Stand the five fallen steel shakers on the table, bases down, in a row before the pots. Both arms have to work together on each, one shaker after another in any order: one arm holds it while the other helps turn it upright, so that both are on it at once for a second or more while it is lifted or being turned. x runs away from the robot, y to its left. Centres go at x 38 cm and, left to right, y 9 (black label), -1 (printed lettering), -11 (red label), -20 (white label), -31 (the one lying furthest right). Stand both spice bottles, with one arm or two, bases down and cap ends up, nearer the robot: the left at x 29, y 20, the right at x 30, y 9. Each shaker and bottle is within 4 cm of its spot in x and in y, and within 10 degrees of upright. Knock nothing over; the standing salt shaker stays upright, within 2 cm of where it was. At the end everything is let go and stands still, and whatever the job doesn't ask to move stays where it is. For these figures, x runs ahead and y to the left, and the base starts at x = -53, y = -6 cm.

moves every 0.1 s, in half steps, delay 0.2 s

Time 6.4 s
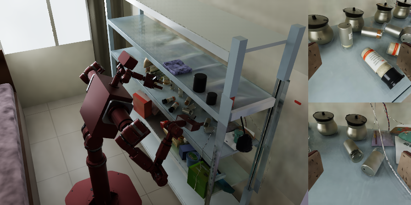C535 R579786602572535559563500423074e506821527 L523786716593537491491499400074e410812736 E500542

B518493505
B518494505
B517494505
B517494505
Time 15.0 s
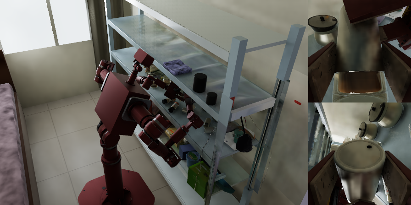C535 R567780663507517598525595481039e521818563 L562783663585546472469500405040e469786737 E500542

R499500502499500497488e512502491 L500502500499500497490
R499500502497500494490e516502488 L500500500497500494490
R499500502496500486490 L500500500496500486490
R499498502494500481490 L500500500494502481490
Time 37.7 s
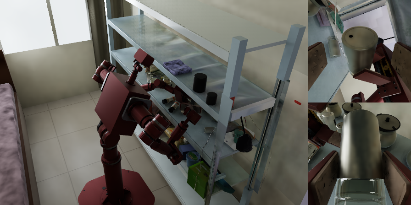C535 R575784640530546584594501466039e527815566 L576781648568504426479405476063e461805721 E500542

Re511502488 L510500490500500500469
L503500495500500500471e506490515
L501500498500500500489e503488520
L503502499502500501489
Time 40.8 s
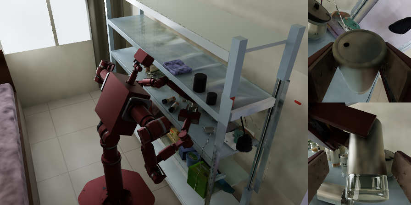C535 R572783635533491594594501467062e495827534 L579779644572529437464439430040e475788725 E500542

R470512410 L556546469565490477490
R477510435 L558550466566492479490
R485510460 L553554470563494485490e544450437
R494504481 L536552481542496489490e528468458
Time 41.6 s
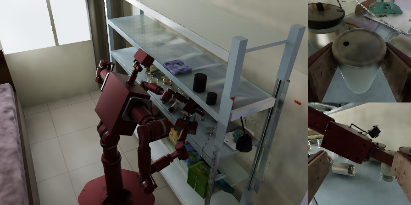C535 R565785615534492594594501466062e486825517 L595799635583546468464500407040e485780709 E500542

L500512500e503488511
L500504500e505484512
hold
hold
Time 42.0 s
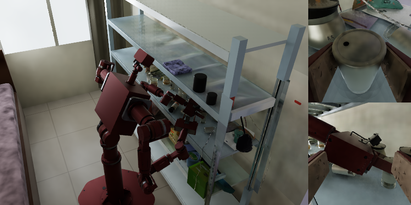C535 R565785615533492594594501466062e486825517 L595801634583545468464500407040e485780709 E500542

hold
L497502501500500500520
L497500501500500500520
L499500502500500500506
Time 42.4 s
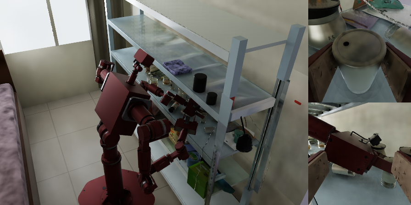C535 R565785615533492594594501467062e486825517 L595801634583545468464500407053e485779709 E500542

hold
Le502494505
Le502492505
hold
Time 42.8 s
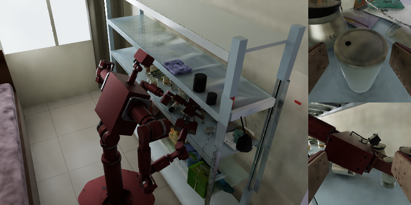C535 R565785615533492594594501467062e486825517 L594802635583546468464500407059e485779710 E500542

hold
hold
R493498508494496485500 L486490504
R486496513488492473500 L475480509
R476494523480488448500 L452474529502498501500
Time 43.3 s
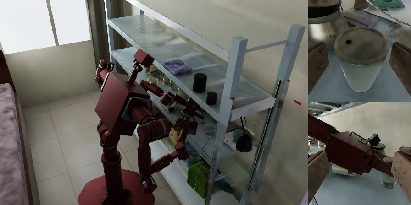C535 R565785615533492594594496467062e488826516 L593801635583546468464500407059e485779712 E500542

R468492533474482427500 L432466545501496503500
R461492538474478418500 L424480568502492505510
R458490539475476411500 L422498585502488508510e467510573
R459490537480476414500 L425510591503486511500
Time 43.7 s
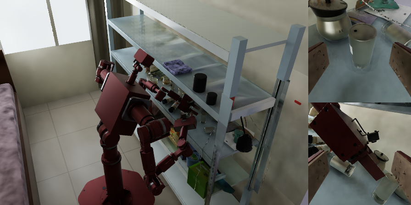C535 R559783622517496598582445483062e501826513 L580794643583547470466500406066e481780722 E500542

R459490534484474416500 L429514589503486511500
R469494524489480440500 L449512565502490508500
R482496516494488460500 L467508544502494505500
R491498509497494480500 L483504518e487514507
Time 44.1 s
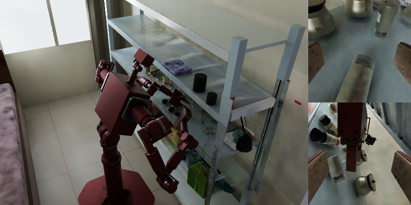C535 R550781629500503600539408503062e517826512 L566796661582554479475501403069e474782734 E500542

L495502504e495512497
hold
hold
hold
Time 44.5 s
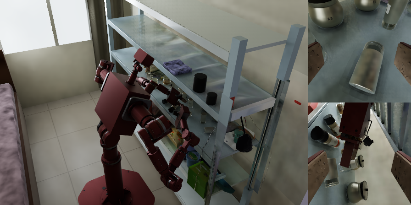C535 R549781630497505600531405505062e521825513 L564797664581555480477500403069e472783736 E500542

L508516490502506505494
L516530479505512512494
L523544467507518517500
L528554461506522522500
L523544474504514518500
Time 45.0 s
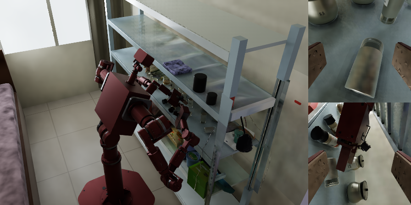C535 R549781630497505600531405505062e521825513 L567803660575562476469501405065e474781734 E500542

L518536487502504513500
L514526492504500509500
L510516494503500506500
L505510496501500503463
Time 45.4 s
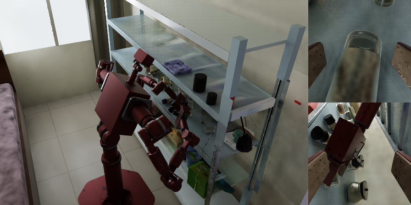C535 R549781630497505600531405505062e521825513 L571811656566570473463500407065e479776731 E500542

L500506500500500500463
L500502500500500500485
L500500500500500500486
L500502500500500500486
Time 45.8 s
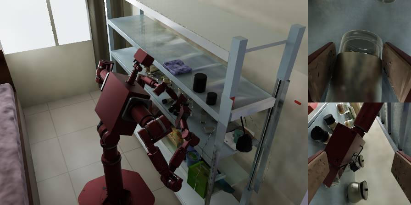C535 R549781630497505600531405505062e521825513 L572812656566571474463500407042e480776729 E500542

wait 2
L498488499499500497490
L498476499497500494490
L496452500483494486490
L495432502469490478490
R506500515501506498500 L492440510449478486490
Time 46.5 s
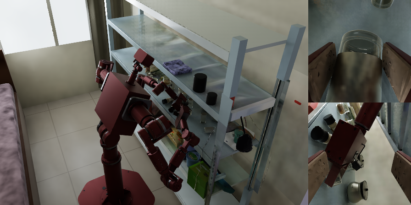C535 R549781630497505600531405505062e521825514 L571806655570566471464497407042e477779731 E500542

R511500529502512496500 L490454515430468498490
R512500557502524492500 L489464517420468509490
R512500577502534488500 L490468518414470515490e438590468
R499496572503536486500 L489466519413474518490e441584459
